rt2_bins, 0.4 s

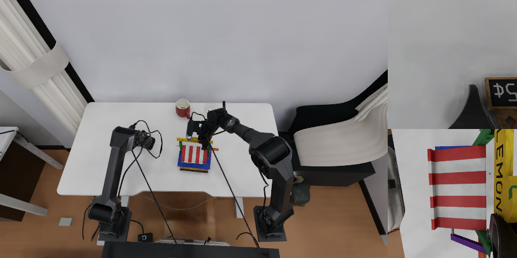R 327 -39 235, 5 26 -97, 99 -10 3, 6. L 459 366 17, 47 64 -61, 80 -59 -1, 48. Camera -135 -16 1090, 52 1 -85, 1 -100 -1

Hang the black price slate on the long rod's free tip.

0 128 128 128 128 128 128 255 128 129 127 128 128 128 132
